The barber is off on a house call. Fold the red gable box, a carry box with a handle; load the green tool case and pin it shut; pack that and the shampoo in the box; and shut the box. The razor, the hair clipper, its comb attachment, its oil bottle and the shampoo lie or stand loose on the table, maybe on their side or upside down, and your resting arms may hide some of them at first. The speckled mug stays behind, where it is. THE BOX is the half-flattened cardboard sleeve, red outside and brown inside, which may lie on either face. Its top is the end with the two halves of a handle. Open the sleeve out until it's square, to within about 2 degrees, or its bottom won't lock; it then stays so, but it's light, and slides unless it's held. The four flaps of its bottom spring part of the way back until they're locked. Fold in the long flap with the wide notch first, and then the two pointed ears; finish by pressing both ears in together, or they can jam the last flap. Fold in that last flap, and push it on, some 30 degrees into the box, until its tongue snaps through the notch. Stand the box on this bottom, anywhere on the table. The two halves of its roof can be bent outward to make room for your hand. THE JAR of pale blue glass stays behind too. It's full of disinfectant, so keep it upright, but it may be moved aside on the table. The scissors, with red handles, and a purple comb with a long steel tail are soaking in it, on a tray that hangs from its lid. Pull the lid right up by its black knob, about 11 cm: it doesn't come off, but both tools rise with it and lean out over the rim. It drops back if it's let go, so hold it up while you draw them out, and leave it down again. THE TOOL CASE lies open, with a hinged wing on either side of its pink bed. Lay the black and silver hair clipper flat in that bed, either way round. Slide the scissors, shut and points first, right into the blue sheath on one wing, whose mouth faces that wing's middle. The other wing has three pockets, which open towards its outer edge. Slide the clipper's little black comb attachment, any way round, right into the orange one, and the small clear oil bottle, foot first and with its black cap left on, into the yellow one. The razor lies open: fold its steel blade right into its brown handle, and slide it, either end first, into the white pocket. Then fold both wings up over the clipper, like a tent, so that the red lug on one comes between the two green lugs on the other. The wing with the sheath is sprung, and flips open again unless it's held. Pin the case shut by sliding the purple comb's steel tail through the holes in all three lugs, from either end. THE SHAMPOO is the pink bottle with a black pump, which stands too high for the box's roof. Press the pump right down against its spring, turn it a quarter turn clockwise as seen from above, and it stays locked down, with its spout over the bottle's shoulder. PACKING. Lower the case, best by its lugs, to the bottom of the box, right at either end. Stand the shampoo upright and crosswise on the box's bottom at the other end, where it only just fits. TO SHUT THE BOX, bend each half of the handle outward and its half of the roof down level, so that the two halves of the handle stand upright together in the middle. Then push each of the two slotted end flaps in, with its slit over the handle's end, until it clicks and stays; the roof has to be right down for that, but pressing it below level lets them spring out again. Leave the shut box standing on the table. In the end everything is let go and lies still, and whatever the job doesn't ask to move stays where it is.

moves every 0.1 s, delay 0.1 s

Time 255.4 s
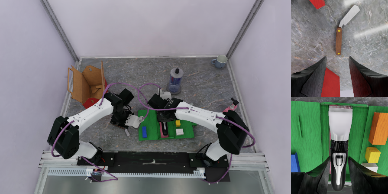C560 R521720337498591542600498509033 L460723332513599494463499407041

R501492505505503500490
R502492505505503499490
R502492504505503499490
R502492504504503499490
